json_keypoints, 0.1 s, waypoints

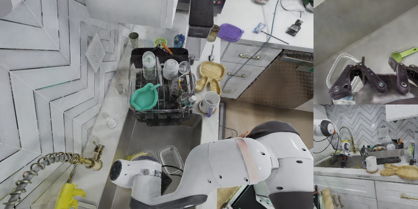R 346 410 -101, -46 -28 -84, -18 96 -23, 66. Camera 379 423 765, 35 -29 -89, -65 -76 0
{"arm": {"points": [401.4, 444.3, -0.3, 353.4, 369.1, -91.3, 338.2, 451.2, -110.7]}}

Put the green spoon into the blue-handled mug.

{"arm": {"points": [394.1, 435.6, -4.2, 338.5, 374.1, -101.0, 345.4, 457.6, -119.9]}}
